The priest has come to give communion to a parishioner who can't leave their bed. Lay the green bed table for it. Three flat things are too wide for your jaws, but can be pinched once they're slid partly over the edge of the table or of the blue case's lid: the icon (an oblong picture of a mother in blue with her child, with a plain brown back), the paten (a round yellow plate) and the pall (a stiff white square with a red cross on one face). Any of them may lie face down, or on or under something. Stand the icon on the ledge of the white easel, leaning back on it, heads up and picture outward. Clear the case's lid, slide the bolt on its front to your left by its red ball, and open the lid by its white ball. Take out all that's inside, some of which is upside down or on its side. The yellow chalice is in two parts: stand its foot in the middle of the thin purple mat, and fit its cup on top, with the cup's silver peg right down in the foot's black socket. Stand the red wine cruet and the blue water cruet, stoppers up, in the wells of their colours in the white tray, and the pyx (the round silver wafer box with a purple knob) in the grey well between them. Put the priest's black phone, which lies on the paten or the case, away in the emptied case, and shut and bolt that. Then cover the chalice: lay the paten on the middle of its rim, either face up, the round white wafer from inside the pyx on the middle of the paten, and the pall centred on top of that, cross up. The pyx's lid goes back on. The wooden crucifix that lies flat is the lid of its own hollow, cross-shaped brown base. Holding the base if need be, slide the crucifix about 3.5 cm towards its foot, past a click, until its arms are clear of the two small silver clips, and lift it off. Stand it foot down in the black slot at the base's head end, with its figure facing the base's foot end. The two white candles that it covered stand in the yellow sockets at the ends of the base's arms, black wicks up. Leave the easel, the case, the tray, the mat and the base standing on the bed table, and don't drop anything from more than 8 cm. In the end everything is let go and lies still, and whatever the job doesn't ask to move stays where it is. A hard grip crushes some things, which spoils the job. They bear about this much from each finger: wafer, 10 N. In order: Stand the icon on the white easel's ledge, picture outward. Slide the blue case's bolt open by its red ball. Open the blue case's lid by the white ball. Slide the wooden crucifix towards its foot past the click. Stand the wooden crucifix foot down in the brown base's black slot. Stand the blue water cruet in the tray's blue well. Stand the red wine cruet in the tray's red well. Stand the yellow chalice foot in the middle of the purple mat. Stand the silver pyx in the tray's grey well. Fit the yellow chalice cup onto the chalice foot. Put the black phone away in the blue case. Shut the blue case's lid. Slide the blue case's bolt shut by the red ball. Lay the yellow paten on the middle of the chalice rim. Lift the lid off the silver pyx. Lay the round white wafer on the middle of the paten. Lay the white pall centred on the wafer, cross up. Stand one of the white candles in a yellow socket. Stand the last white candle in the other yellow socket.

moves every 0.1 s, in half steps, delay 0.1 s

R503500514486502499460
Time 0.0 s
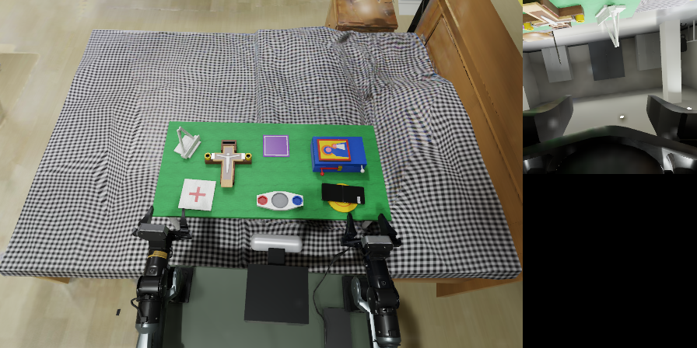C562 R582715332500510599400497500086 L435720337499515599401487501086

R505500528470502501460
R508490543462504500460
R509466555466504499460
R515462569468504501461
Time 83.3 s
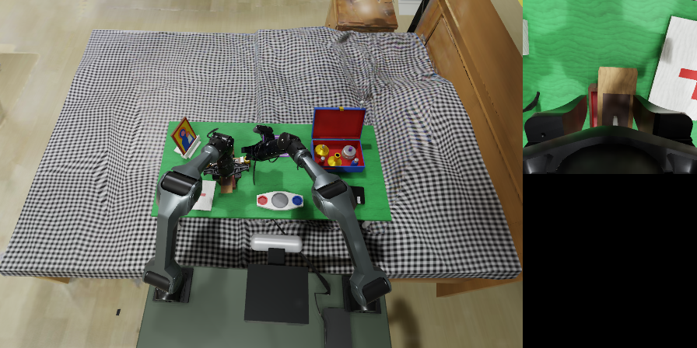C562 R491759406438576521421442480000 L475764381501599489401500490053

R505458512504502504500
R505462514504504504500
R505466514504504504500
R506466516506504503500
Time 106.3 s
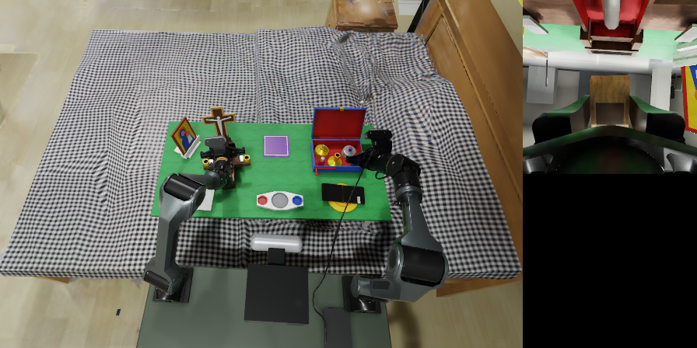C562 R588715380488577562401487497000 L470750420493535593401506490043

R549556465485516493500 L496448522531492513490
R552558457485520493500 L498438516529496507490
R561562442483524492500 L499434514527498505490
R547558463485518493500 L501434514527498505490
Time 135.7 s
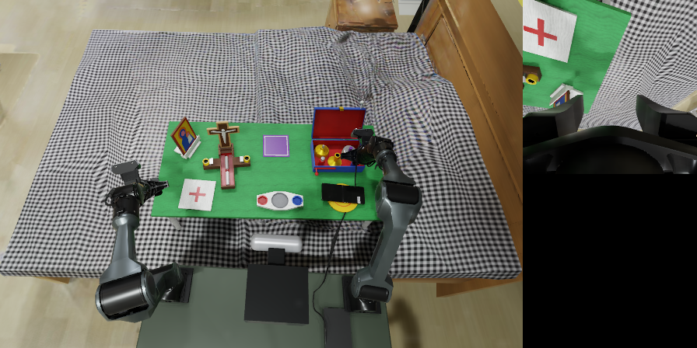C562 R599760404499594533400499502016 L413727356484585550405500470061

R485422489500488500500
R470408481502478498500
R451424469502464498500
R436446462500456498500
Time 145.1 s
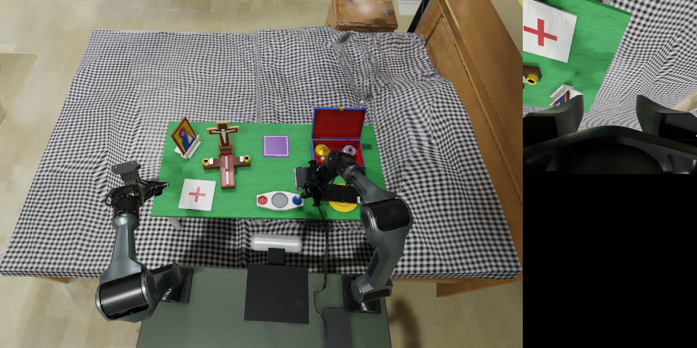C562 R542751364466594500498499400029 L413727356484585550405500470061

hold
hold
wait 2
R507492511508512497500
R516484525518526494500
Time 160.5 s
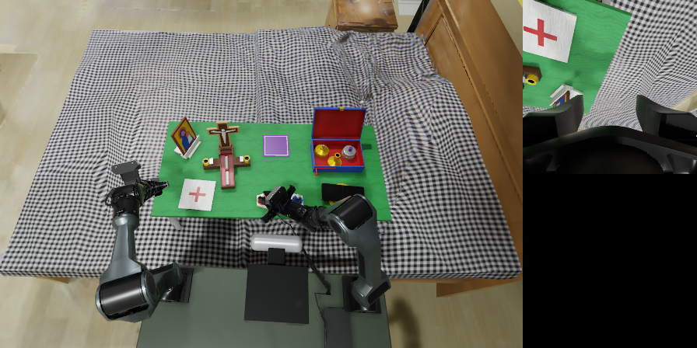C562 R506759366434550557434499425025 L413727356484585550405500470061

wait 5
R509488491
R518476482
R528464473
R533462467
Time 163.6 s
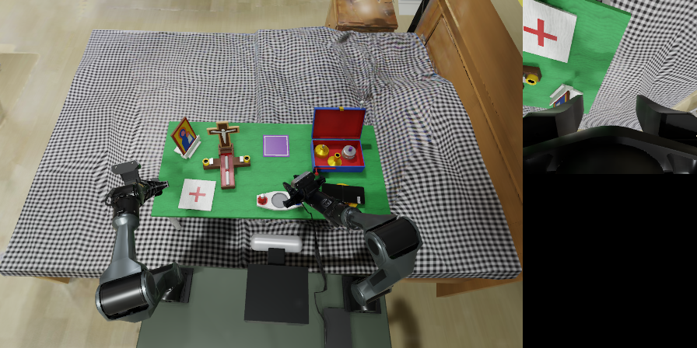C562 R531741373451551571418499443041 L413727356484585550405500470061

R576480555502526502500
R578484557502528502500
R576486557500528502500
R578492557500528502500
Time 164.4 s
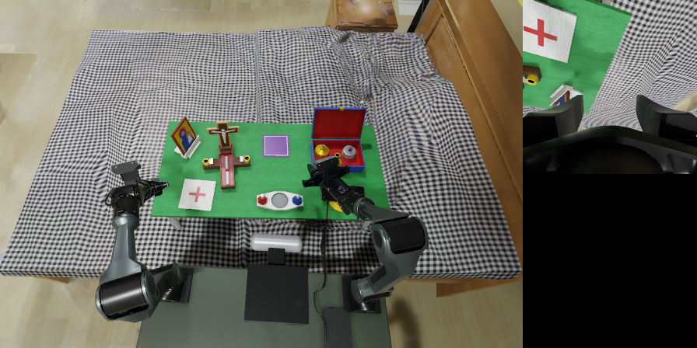C562 R554738388472550582405498468041 L413727356484585550405500470061

R580512552500526500500
R580516552502526498500
R578520553502526498500
R573518549502526498500
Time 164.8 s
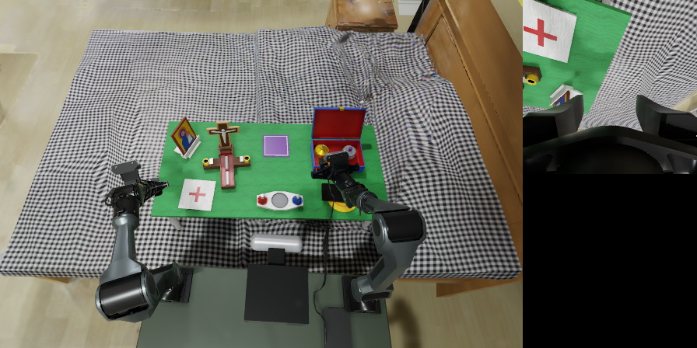C562 R566741395484551584402498482041 L413727356484585550405500470061

R554508539504520500500
R544508534504516500500
R537508531506512499500
R535508529506512499500
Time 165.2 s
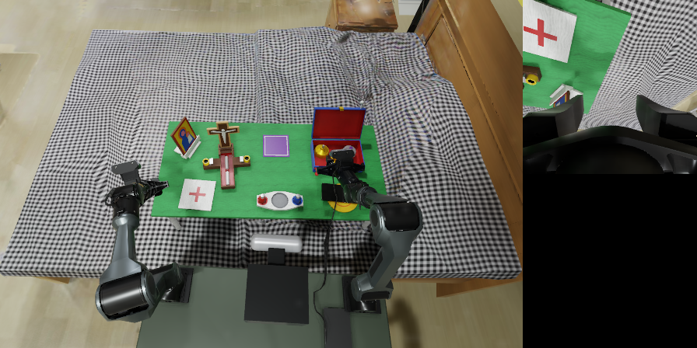C562 R574745400492553585400498492041 L413727356484585550405500470061

R533504527508510499500
R529500525508510499500
R526498524508508499500
R524496524506508497500
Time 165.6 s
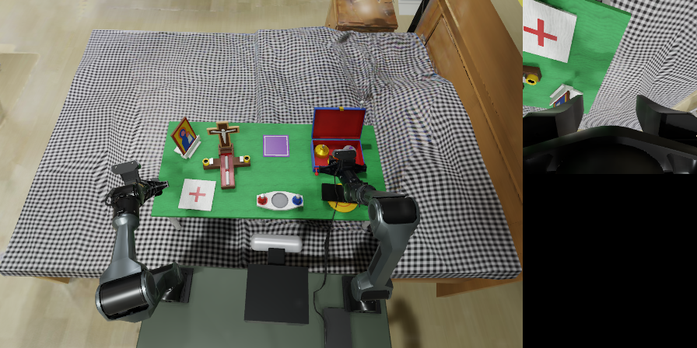C562 R577749402496553585400498497041 L413727356484585550405500470061

R522494522506506497500
R522494522508506497500
R520494520506506499500
R516490517508504499500
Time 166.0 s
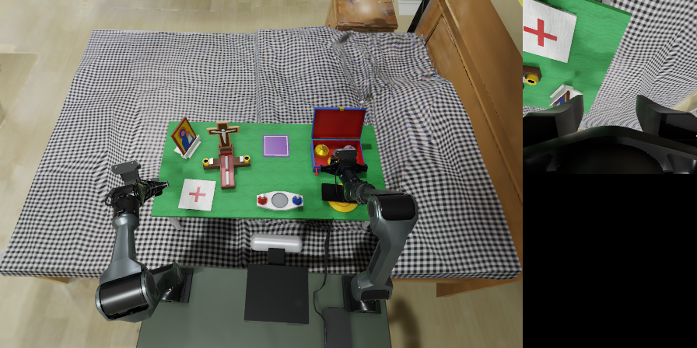C562 R579751403499553585400498500041 L413727356484585550405500470061

R512486515508504499500
R510484515508502499500
R509484513506502497500
R509484513506502497500
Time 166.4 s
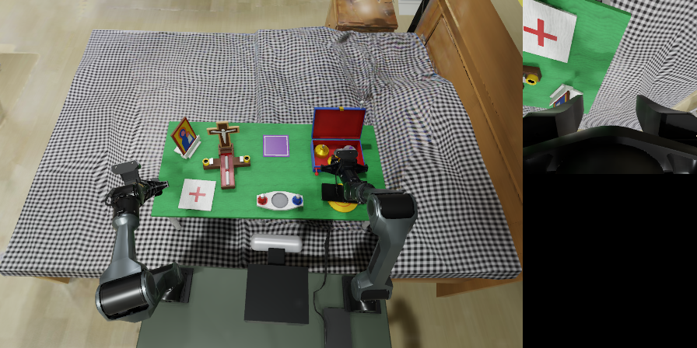C562 R580751404500553585400498501041 L413727356484585550405500470061

R507486511
R507490507
R502494504
hold
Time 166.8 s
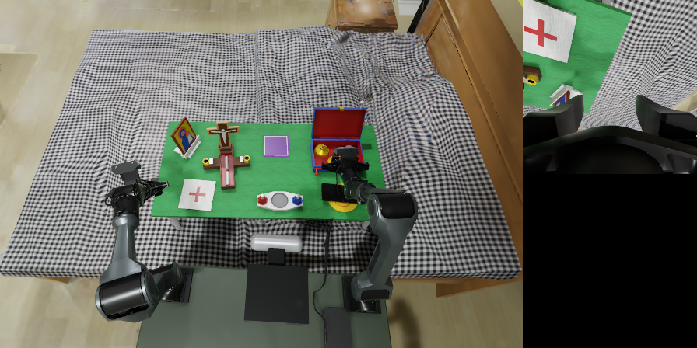C562 R581749405501551586400499502041 L413727356484585550405500470061

hold
hold
R500518504
R499532506
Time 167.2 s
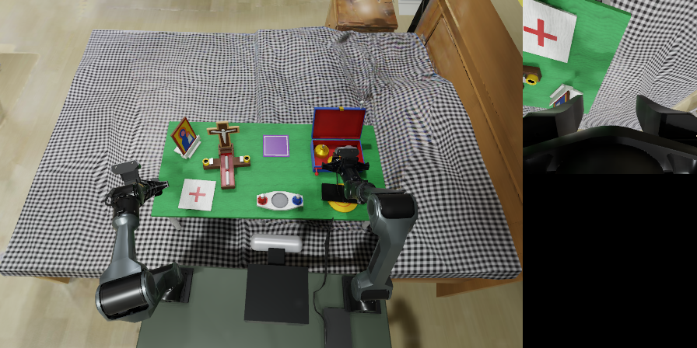C562 R581749405501551586400499502041 L413727356484585550405500470061

R498534504
R499530508
R497522512
R497518514
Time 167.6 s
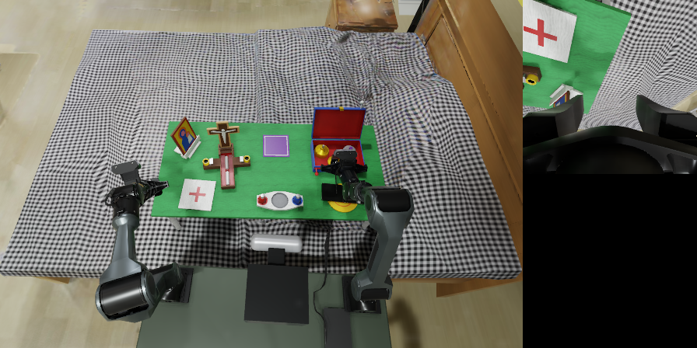C562 R582755406502551586400499502041 L413727356484585550405500470061

R499510510
R497508508
R497508510
R497510510
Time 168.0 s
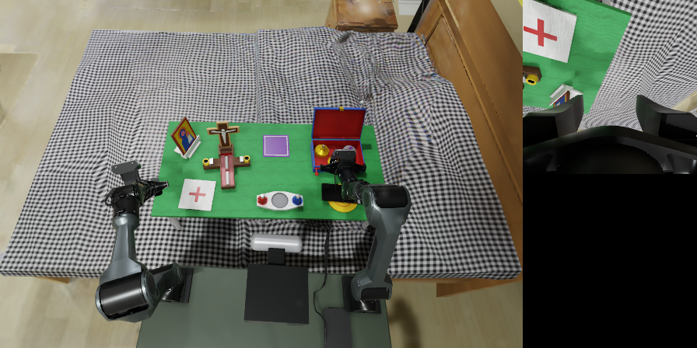C562 R582757408502551586400500502041 L413727356484585550405500470061

R497512510
R499510508
R499504506
R498498504
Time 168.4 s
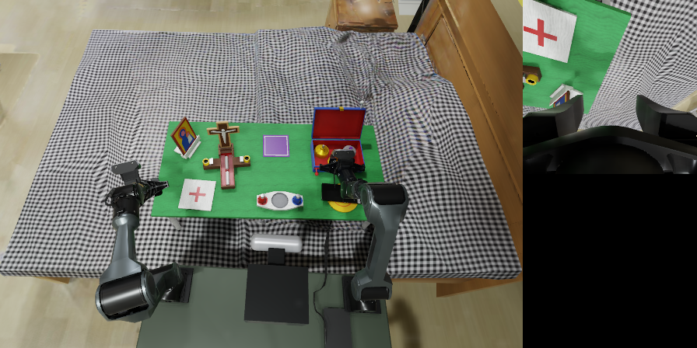C562 R582760410502551586400500502041 L413727356484585550405500470061

R498496502
R498496500
R498496500
hold
R498496500
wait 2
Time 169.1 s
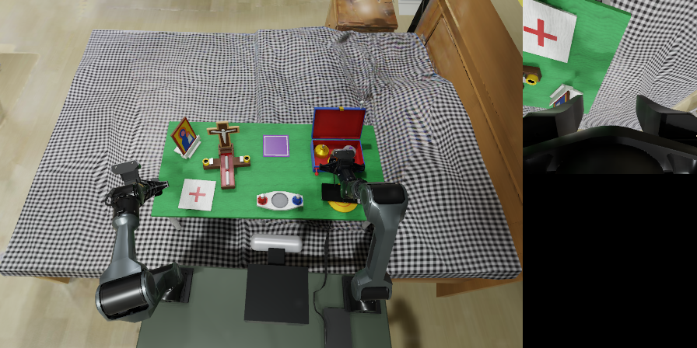C562 R581760410502551586400499502041 L413727356484585550405500470061

R498498500500498500494
R500498500500500500494
R500498500500500500488
R500498500500500500488
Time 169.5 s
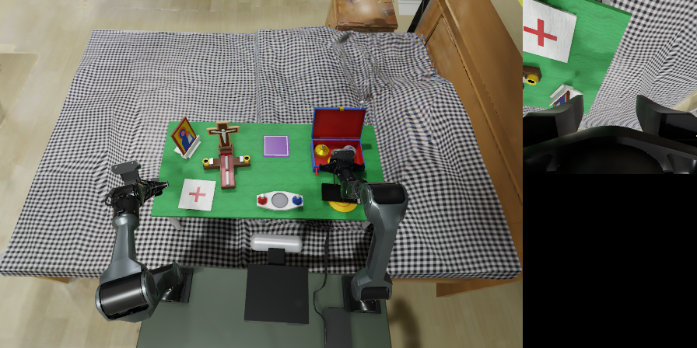C562 R581760410501551586400499502033 L413727356484585550405500470061

R500498500500500500488
R500498500500500500488
R500500500500500500488
R500500500500500500494
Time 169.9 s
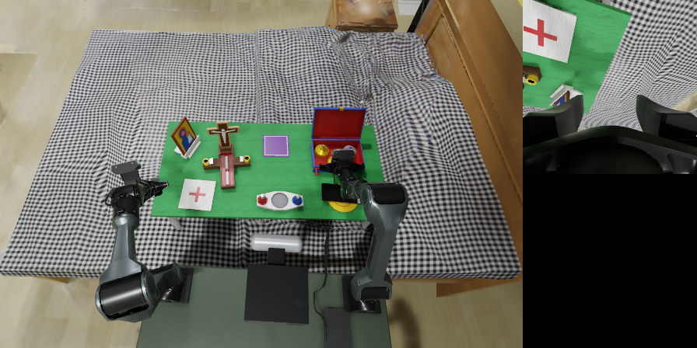C562 R581759410501551586400499502023 L413727356484585550405500470061

R500500500500500500494
R500500500500500500494
R500500500500500500504
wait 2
R500476498
R500452498
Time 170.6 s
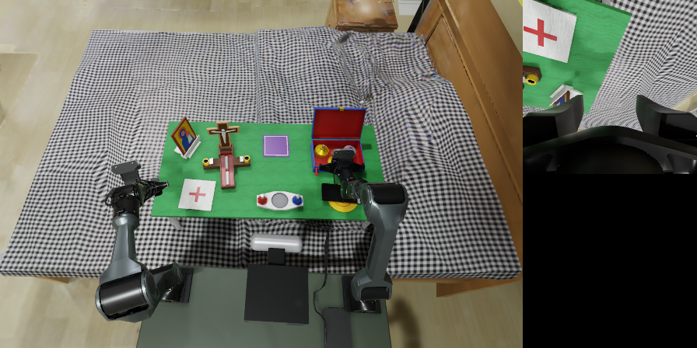C562 R581759410501551586400499502023 L413727356484585550405500470061

R492414503502498500500
R487388507
R462380518504492500500
R438378526504488500500
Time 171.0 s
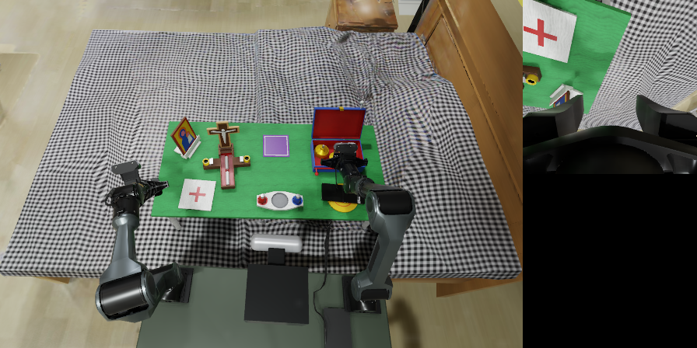C562 R580748410500552585400499501023 L413727356484585550405500470061

R421404530504484500500
R415428531504484500500
R416446528504486500500
R417458530502488500500
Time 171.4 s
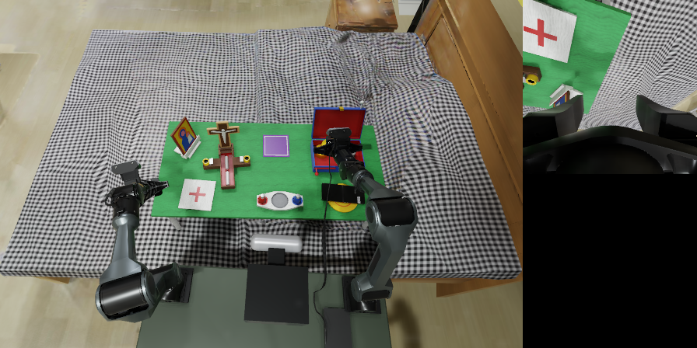C562 R569734414494551586400499493023 L413727356484585550405500470061

R413466533504486500500
R411474533504486500500
R409488533502486500500
R409496531502486500500
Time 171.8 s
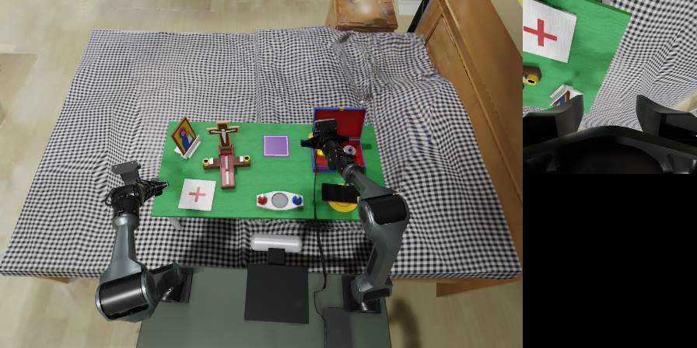C562 R556729419487551585401498486023 L413727356484585550405500470061

R409500531502486500500
R409508531502486500500
R410516529502486498500
R412520527502486500500
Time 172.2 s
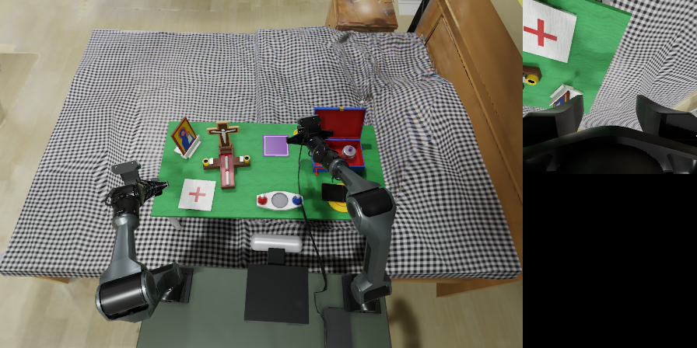C562 R542732424481551584402498480023 L413727356484585550405500470061

R416530524502486500500
R422534524504486502500
R430532521504486502500
R447514515506490501500
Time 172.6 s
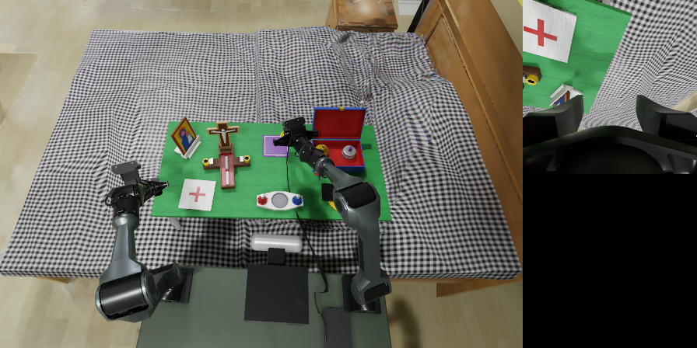C562 R530741428476552582404498473023 L413727356484585550405500470061

R461506512508492501500
R469500513508494501500
R473496515510496501500
R475492513510496501500
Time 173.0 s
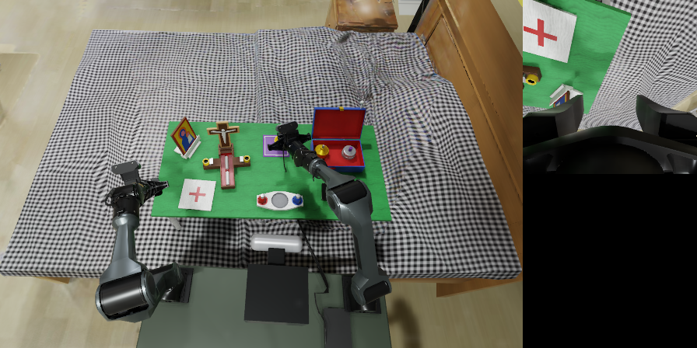C562 R526750429474554580405498470023 L413727356484585550405500470061

R477486512510496503500
R477480512510496503500
R479474512512496503500
R479472512512498503500
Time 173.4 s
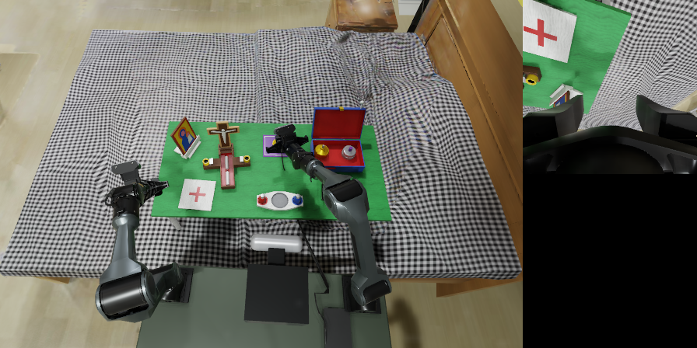C562 R524755429473555579405499468023 L413727356484585550405500470061

R479472512512498503500
R479472512512498503500
R483468512512498503500
R485462512510498503500
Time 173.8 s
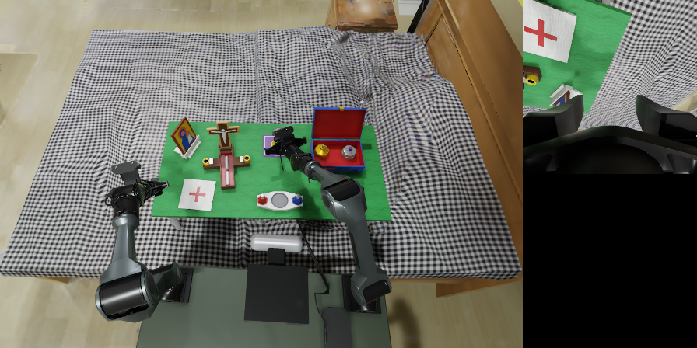C562 R523757429473555579405499468023 L413727356484585550405500470061

R487458511511498505500
R487454511513498505500
R487456509510498503500
R489458509510498503500
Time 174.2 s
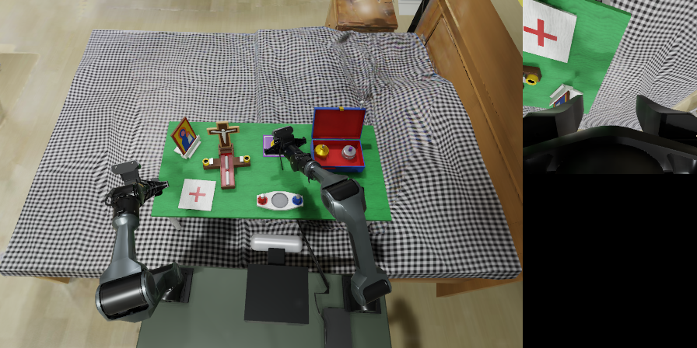C562 R522757430472554579405498468023 L413727356484585550405500470061

R491462509510498503500
R493466507508500503500
R494476505506500501500
R496486500
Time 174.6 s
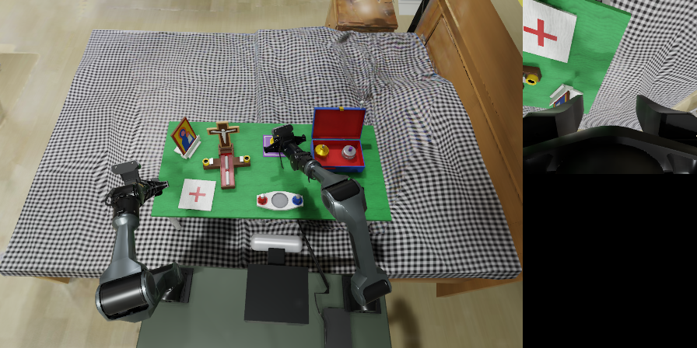C562 R521754431471551581406499467023 L413727356484585550405500470061

R498496500
hold
hold
hold
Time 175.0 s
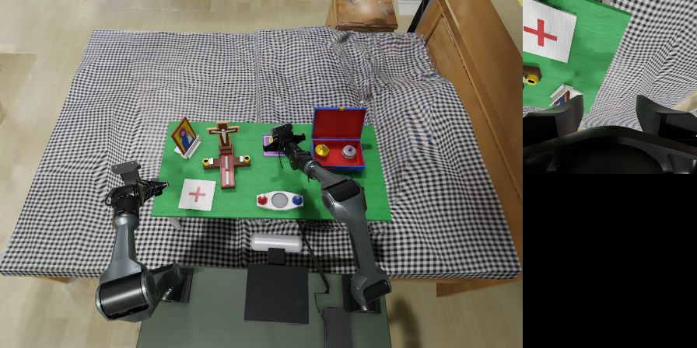C562 R521752431471550581406499467023 L413727356484585550405500470061

hold
R502512500
R502520500
R502528500
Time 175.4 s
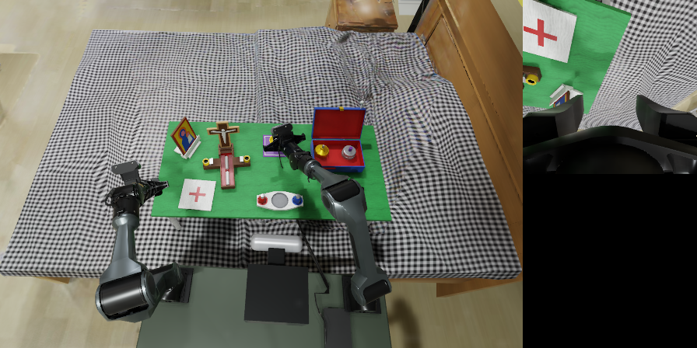C562 R521752431471550582406499467023 L413727356484585550405500470061

R502536498
R502532496
R502530496
R502530496
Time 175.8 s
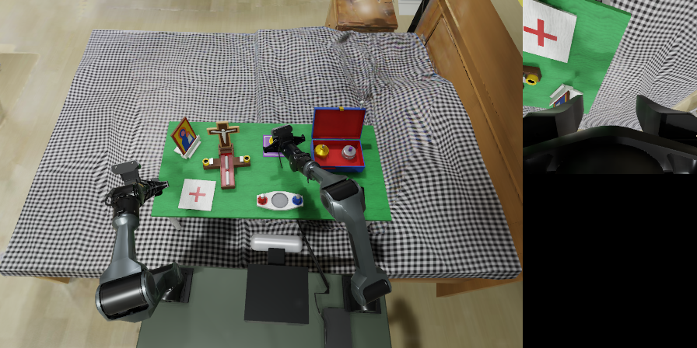C562 R521755431471549582406499467023 L413727356484585550405500470061

R502530496
R501528494
R501522494
R501524494
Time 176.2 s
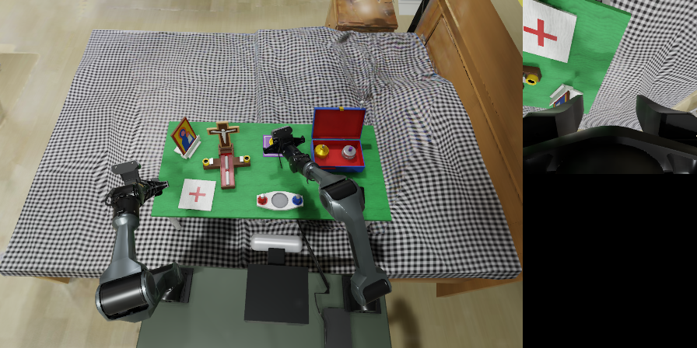C562 R521756432471549582406499467023 L413727356484585550405500470061

R501528494
R499530494
R501526494
R499522494
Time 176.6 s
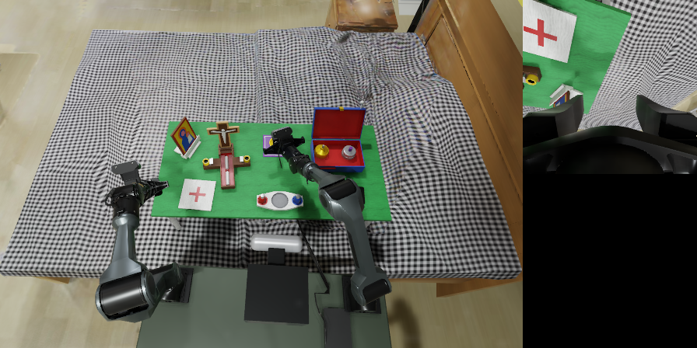C562 R521758432471549582405499467023 L413727356484585550405500470061

R499516494
R499516494
R499514494
R499514494
R501514494
R502512496
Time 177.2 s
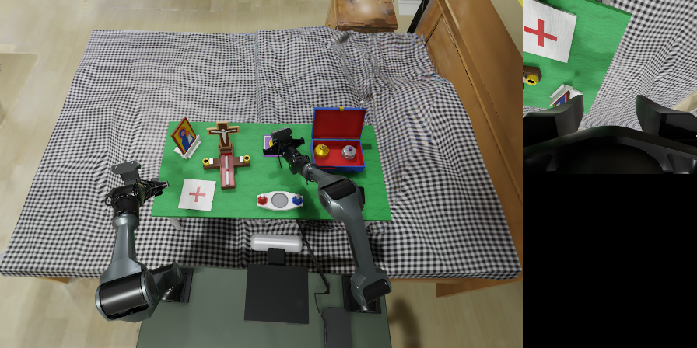C562 R521759431471549582406499467023 L413727356484585550405500470061

R502508498
hold
hold
hold
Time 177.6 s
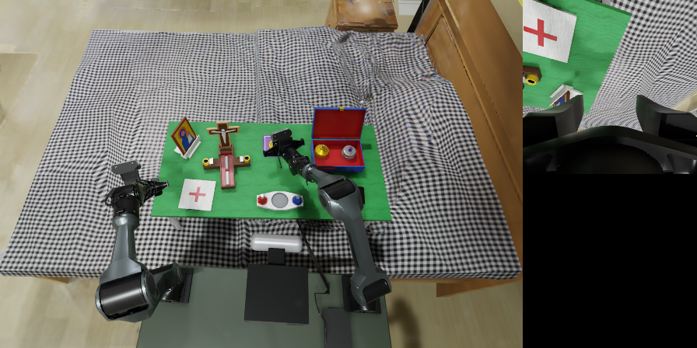C562 R521760431471550581406499467023 L413727356484585550405500470061

R500498500500500500514
R500498500500500500514
R500500500498500500509
R502506498
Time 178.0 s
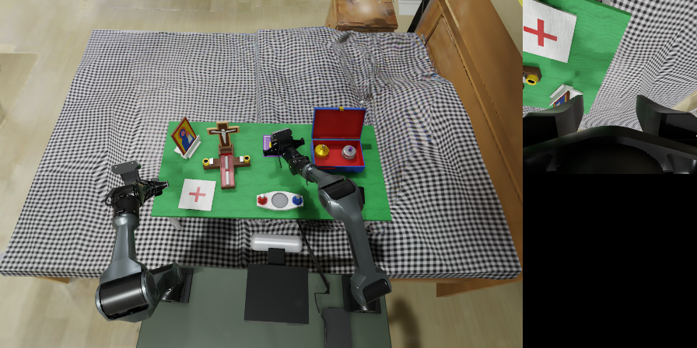C562 R521759431471549582406499467036 L413727356484585550405500470061

R502508498
R502506498
R502506498
R502504498
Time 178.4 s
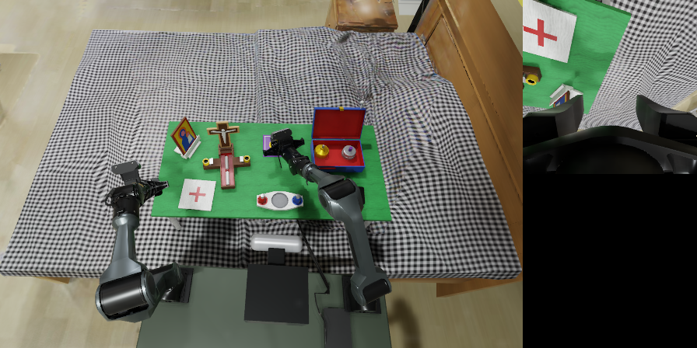C562 R521760431471550582406499467036 L413727356484585550405500470061

R505490487
R510476475
R513468465
R514470460
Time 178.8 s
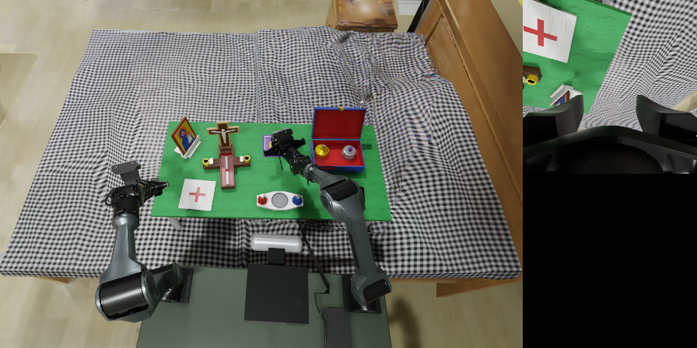C562 R522757429471550581406499467036 L413727356484585550405500470061

R509482471
R504496483
R501506494
R499510494
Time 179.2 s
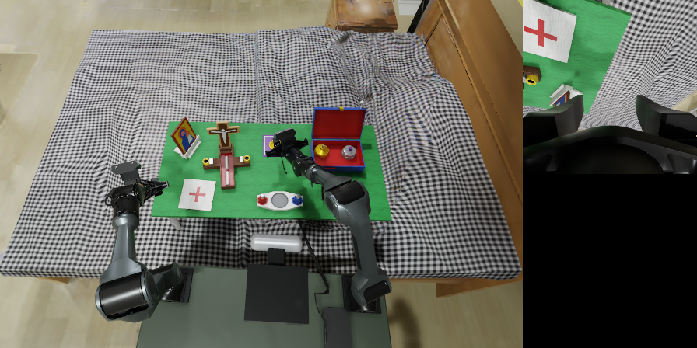C562 R523752425471550581406499467036 L413727356484585550405500470061

R500510496
R500510496
R500508496
R500508496
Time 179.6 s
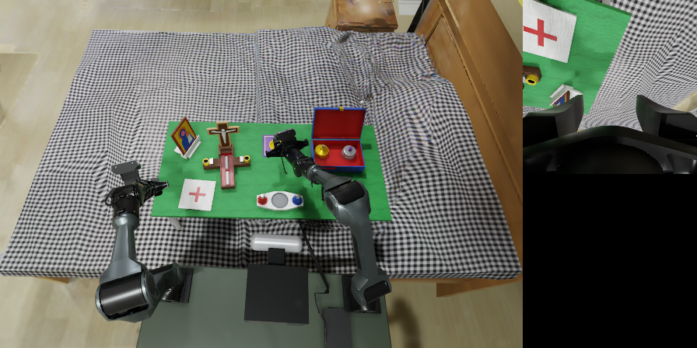C562 R523753425471550582406499467036 L413727356484585550405500470061

R498506498
R498504498
R498504498
hold
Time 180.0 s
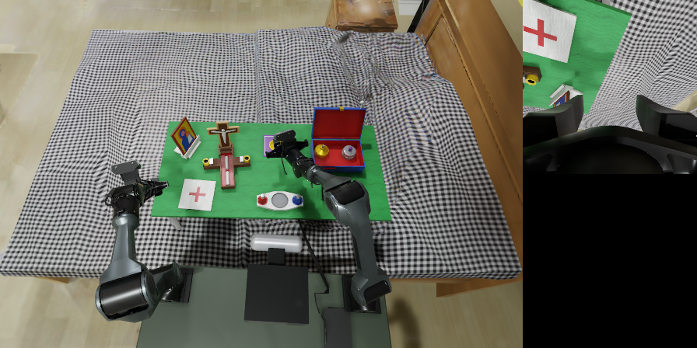C562 R523753425471550582406499467036 L413727356484585550405500470061

hold
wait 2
R504480500500500502533
R508454499500502504533
R522420500499504510519
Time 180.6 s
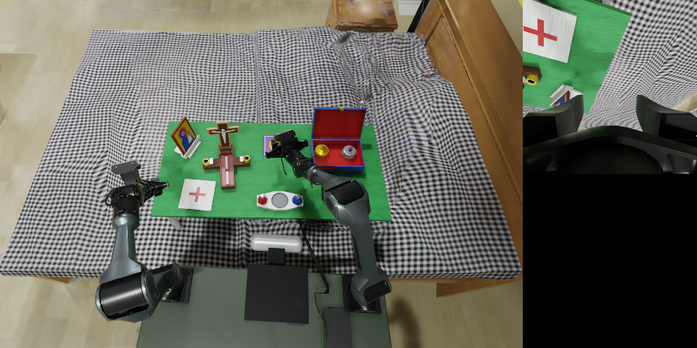C562 R523753424471550581406498467058 L413727356484585550405500470061

R536394498497508512500
R562386498491514515500
R580390496487518515500
R598408492481524514500
